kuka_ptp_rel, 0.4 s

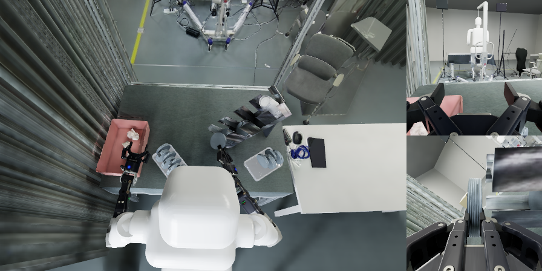R joints 5 -22 31 -115 17 17 -11, 406 -132 229, 95 30 0, 18 -59 -79, 15. L joints 10 21 4 -93 -66 -12 13, 436 319 210, 97 -19 13, -19 -98 1, 89. Camera -15 -25 1223, 44 -1 -90, 1 -100 2

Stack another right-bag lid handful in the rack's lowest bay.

R: PTP_REL {A1 -7.86, A2 3.96, A3 0.84, A4 6.79, A5 -0.46, A6 0.92, A7 1.87}
R: GRIP(0.0)
L: GRIP(88.3)
